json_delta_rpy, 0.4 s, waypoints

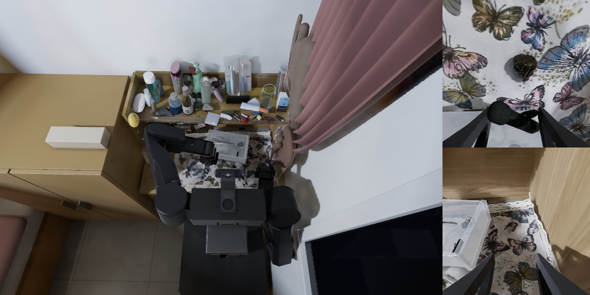R 318 -213 143, 93 -9 -36, -10 -100 0, 43. L 350 99 66, 5 3 -100, 13 99 4, 50. Camera -193 27 1303, 46 0 -89, 2 -100 1

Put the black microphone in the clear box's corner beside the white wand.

{"right": {"position": {"x": -0.2, "y": 0.5, "z": 0.3}, "rotation": {"roll": 0.1, "pitch": 0.5, "yaw": -0.1}, "grip": 0.44}, "left": {"position": {"x": 12.0, "y": -3.2, "z": 55.3}, "rotation": {"roll": 4.7, "pitch": 3.1, "yaw": -4.4}, "grip": 0.40}}
